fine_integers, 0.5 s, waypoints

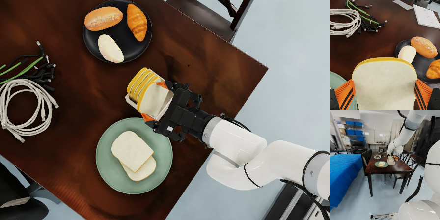R 804 -7 184, 90 2 -44, 15 -95 28, 97. Camera 558 249 1429, 15 -20 -97, -81 -58 0
80439,-711,18422,24993,4256,15732,9672

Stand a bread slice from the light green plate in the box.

80683,-4018,16725,24348,1461,18320,9458
